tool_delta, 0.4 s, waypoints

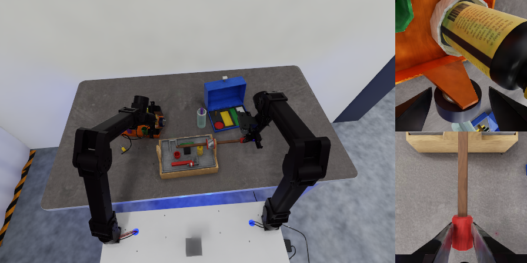R 195 751 456, -31 95 -4, -12 0 99, 22. L -183 820 600, 38 80 46, 3 -51 86, 61. Camera 881, 0 83 55, 100 1 0

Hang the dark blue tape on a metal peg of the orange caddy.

R500500500500500500478 L492502459502500498501
